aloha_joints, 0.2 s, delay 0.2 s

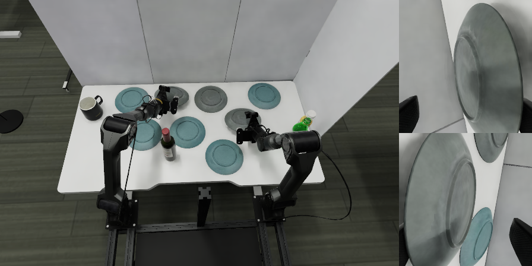R joints 9 103 -29 0 -35 -93, 385 -249 80, 81 14 -57, 57 9 82, 88. L joints -17 123 -75 0 -10 91, 540 140 84, 77 -24 -59, -56 18 -81, 88. Camera -197 16 1032, 49 -3 -87, -3 -100 2
[-0.301, 2.155, -1.312, 0.003, -0.177, 1.583, 0.87, 0.152, 1.804, -0.505, -0.004, -0.604, -1.621, 0.87]

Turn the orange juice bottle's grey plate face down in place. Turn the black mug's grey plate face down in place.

[-0.300, 2.164, -1.247, 0.004, -0.137, 1.583, 0.93, 0.144, 1.841, -0.455, -0.005, -0.582, -1.631, 0.93]
